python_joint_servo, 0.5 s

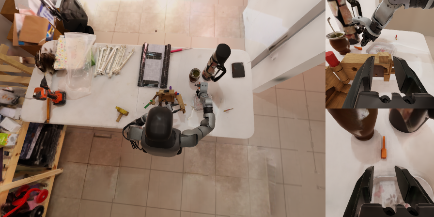R joints -47 -48 20 23 60 48 -7, 383 -254 48, 65 -1 -76, 1 -100 2, 35. L joints -21 28 -43 -31 -18 23 -13, 211 -90 134, 39 -91 -14, -92 -38 -5, 32. Camera -8 -13 1044, 21 3 -98, 12 -99 -1
right.servo_j([-0.819, -0.840, 0.348, 0.393, 1.044, 0.841, -0.124])
right.gripper.move(0.035)
left.servo_j([-0.360, 0.486, -0.748, -0.533, -0.317, 0.395, -0.232])
left.gripper.move(0.032)

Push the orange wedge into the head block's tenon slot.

right.servo_j([-0.935, -0.733, 0.440, 0.687, 0.908, 0.699, 0.008])
right.gripper.move(0.034)
left.gripper.move(0.033)
